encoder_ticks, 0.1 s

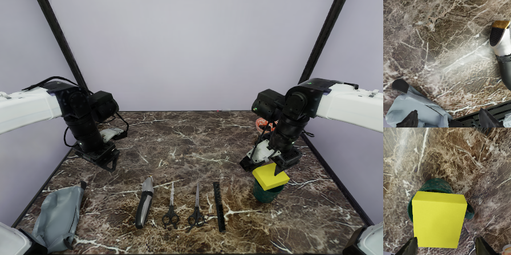R joints 39 90 82 -79 1 -79, 233 -235 158, 3 2 -100, 91 41 4, 59. L joints -26 89 79 -80 0 0, 240 280 151, -1 1 -100, -45 -89 0, 63. Camera -88 1 581, 76 0 -65, 0 -100 -1
2489,3077,2979,1149,2057,1147,59,1748,3065,2947,1137,2044,2049,63

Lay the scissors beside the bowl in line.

2448,3072,2957,1138,2058,1172,60,1748,3065,2947,1137,2044,2049,64
